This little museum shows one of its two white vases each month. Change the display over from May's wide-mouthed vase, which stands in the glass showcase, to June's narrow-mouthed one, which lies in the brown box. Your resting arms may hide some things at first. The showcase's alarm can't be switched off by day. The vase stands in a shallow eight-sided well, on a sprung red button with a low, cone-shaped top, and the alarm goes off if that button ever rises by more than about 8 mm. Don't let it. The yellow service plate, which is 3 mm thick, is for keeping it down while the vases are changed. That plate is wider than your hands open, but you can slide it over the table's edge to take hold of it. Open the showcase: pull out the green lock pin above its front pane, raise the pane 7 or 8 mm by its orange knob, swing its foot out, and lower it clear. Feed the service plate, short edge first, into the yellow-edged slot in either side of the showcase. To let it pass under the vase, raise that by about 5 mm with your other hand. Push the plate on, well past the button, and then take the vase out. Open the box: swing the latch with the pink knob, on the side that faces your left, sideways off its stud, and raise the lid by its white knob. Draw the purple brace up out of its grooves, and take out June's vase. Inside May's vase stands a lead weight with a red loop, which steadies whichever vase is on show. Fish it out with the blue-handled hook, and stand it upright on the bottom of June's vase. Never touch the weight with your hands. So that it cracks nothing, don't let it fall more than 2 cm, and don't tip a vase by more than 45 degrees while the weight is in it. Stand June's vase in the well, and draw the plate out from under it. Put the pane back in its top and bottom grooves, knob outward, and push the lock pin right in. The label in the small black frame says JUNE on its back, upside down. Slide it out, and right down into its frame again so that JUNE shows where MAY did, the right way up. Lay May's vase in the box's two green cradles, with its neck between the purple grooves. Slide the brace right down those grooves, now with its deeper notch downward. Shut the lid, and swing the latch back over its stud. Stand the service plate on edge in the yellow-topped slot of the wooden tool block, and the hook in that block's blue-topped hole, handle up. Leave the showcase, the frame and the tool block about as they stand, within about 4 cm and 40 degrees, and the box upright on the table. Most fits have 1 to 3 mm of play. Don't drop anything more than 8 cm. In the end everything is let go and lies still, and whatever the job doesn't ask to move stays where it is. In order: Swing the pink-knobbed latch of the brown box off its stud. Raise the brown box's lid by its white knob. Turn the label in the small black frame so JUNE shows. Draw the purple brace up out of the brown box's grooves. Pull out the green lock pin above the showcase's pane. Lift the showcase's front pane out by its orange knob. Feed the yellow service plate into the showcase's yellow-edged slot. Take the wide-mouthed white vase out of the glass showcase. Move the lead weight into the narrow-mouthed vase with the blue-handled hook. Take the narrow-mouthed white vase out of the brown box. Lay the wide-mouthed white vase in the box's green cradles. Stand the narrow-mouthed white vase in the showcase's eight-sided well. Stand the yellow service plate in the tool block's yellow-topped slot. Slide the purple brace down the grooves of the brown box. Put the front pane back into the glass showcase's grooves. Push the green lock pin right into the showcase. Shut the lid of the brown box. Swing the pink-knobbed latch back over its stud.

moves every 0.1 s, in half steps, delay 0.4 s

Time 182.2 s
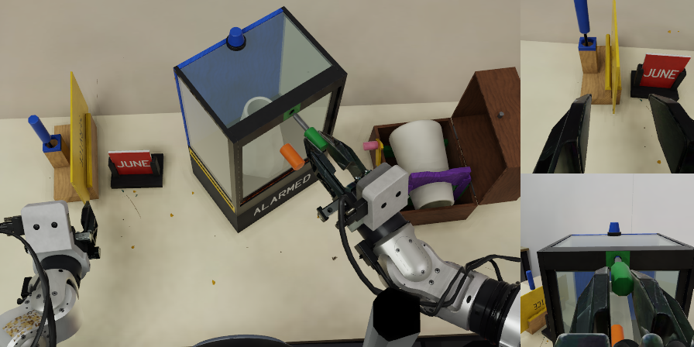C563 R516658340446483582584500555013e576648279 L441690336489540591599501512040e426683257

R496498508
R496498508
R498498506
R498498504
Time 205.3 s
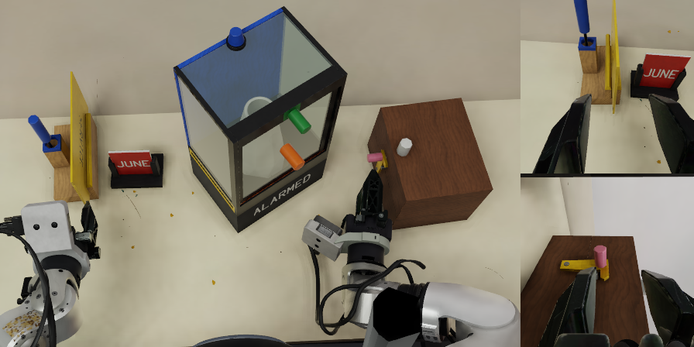C563 R548698349513499599497400499033e565672291 L441690336489540591599501512040e426683257

hold
hold
hold
hold
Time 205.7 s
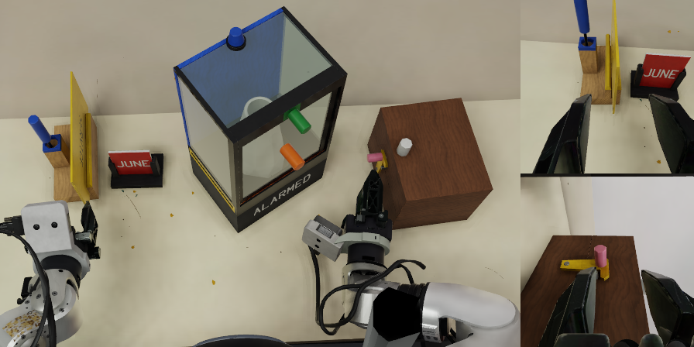C563 R548698349513499599497400499033e565672291 L441690336489540591599501512040e426683257

hold
hold
hold
hold
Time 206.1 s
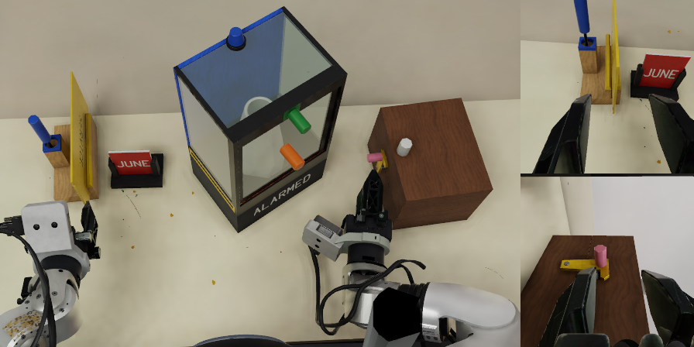C563 R548698349513499599497400499033e565672291 L441690336489540591599501512040e426683257

done
